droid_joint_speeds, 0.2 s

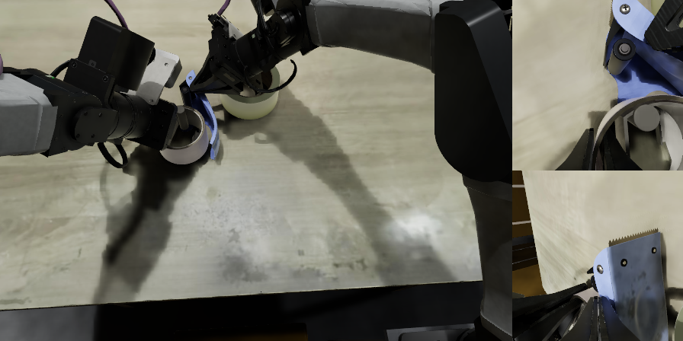R joints 28 135 100 -26 -46 36, 413 48 66, -5 79 -61, 5 -60 -80, 0. L joints -30 104 55 -9 -3 -5, 368 110 43, 49 -22 -85, -41 -91 0, 6. Camera 42 -1 555, 41 -6 -91, -6 -100 4

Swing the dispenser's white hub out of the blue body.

[0.00, 0.00, 0.00, 0.00, 0.00, 0.00, 1.00, -0.01, 0.00, -0.01, 0.00, 0.00, -0.01, 1.00]
